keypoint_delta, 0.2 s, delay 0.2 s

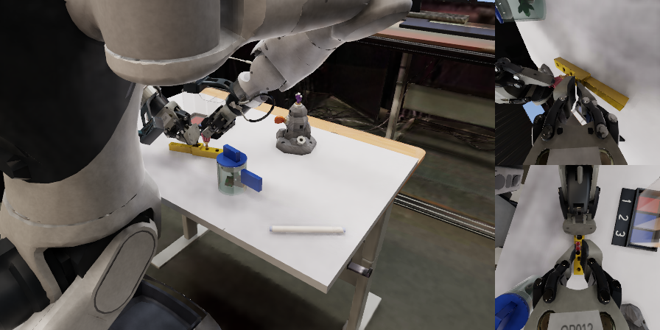R -100 428 839, -64 74 20, 30 0 95, 8. L -134 457 851, 70 69 -21, -66 73 20, 0. Camera 490, 0 53 85, 100 0 0

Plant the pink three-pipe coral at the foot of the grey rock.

R502494500502499508498499493 L494506501494505501495506501
